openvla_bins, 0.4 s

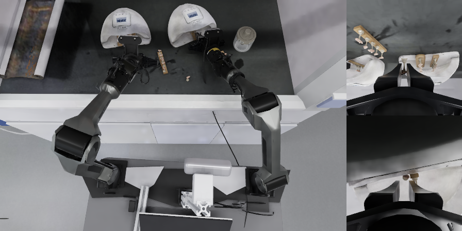R 118 -352 982, -32 -75 58, -94 20 -27, 14. L -134 -224 867, 5 -41 91, -100 -6 3, 9. Camera 852, 0 -31 -95

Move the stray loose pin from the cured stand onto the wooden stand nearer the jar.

123 118 134 127 125 129 43 128 128 128 128 128 128 23
